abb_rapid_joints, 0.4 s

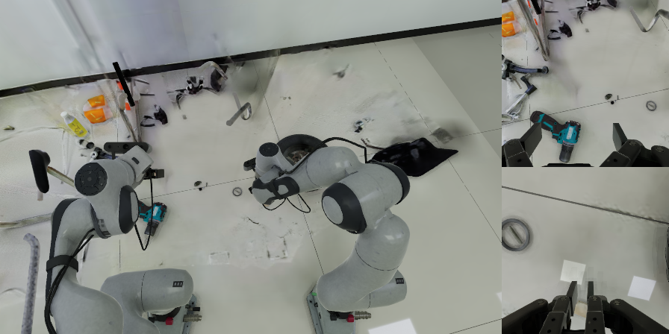R joints 6 20 22 -135 -14 151 12, 439 -52 35, -2 0 -100, 45 -89 -1, 16. L joints 4 -65 5 -162 1 126 7, 353 356 392, 50 -1 -87, 0 -100 1, 87. Camera -99 34 1256, 48 -3 -88, -1 -100 2
T_ROB_R: MoveAbsJ [6.0,20.4,21.6,-134.6,-13.7,150.8,12.1], vmax, fine, tool0;
T_ROB_R: g_MoveTo 16.2;
T_ROB_L: MoveAbsJ [4.1,-64.8,5.3,-162.1,1.0,126.5,7.1], vmax, fine, tool0;
T_ROB_L: g_MoveTo 87.3;

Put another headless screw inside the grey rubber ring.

T_ROB_R: MoveAbsJ [6.0,16.6,19.8,-140.3,-12.1,154.8,19.3], vmax, fine, tool0;
T_ROB_R: g_MoveTo 15.7;
T_ROB_L: g_MoveTo 87.4;
